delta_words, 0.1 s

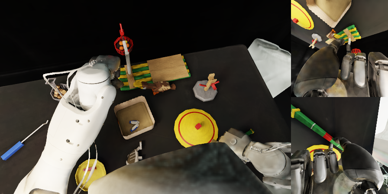R 290 776 137, 15 98 9, 48 0 -88, 11, tips -49 -81 196, -47 -99 196, -28 -75 100, -8 -78 94, 10 -86 82. L -91 621 355, 13 99 10, -32 -5 94, 14, tips -44 84 192, -43 106 192, -26 77 97, -6 80 93, 13 86 84. Camera 788, 0 91 42, 100 0 0

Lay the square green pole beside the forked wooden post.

R right 1 up 18 away 1 tipaway 0 close 11r500500500 L right 0 tipaway 0 open 1t500500500i500499500
